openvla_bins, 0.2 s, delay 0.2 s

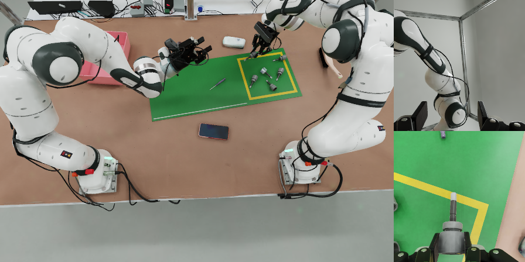R 345 -463 1149, -39 48 79, -52 -82 25, 33. L 41 -368 807, 83 -33 -45, -52 -15 -84, 64. Camera 1018, 1 -31 -95

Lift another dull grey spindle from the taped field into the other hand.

110 133 97 132 139 133 1 128 128 128 128 128 128 184
